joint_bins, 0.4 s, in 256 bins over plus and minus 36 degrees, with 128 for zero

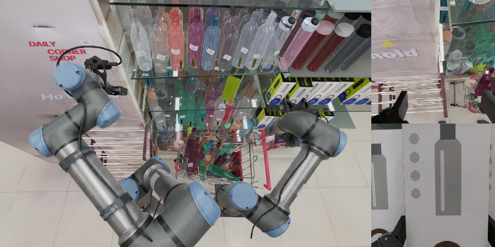R joints -127 -157 -89 77 127 6, 609 -679 118, 99 0 15, 0 -100 0, 87. L joints -46 -54 -111 -84 71 41, 375 310 422, 48 0 -88, -2 -100 -1, 88. Camera -105 3 1081, 46 0 -89, 2 -100 1

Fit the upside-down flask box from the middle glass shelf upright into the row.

125 126 125 134 131 129 255 128 128 128 128 128 128 255
